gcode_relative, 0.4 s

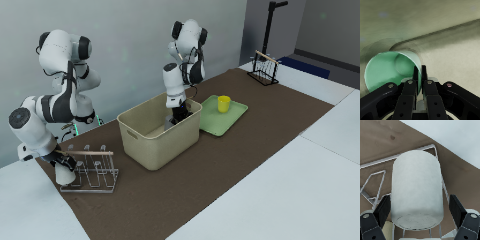R 474 -707 134, -19 26 -95, -86 -51 3, 81. L 557 -116 76, 22 6 -97, -18 -98 -10, 7. Camera 1403 -896 935, -61 55 -57, 67 75 0

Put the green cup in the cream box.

T1 G91 G1 X0.7 Y-1.4 Z1.9 A-0.5 B0.1 C0.0 S37.9
T2 G91 G1 X-0.3 Y-0.3 Z0.7 A0.0 B0.4 C0.0 S26.4
